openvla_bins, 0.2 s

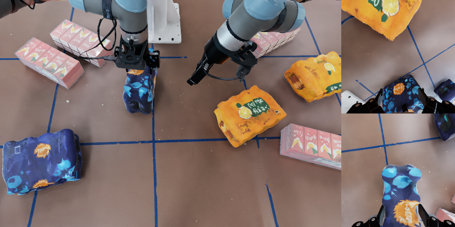R -111 -151 776, -5 42 90, -99 -10 0, 81. L 78 -127 718, -42 38 82, -44 71 -55, 88. Camera 791, 5 -42 -90

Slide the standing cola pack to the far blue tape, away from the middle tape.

118 130 126 128 132 136 193 128 128 128 128 128 128 254
